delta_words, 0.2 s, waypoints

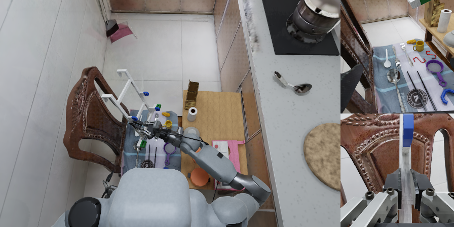R -176 957 378, -94 -14 31, 29 16 94, 14. L -220 1090 165, 24 38 89, 97 -1 -26, 100. Camera 1420, 1 91 41, 100 -1 0

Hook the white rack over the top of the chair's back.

R left 28 up 7 near 9 tipaway 3 ccw 3 tipleft 2 close 14 L right 0 tipaway 0
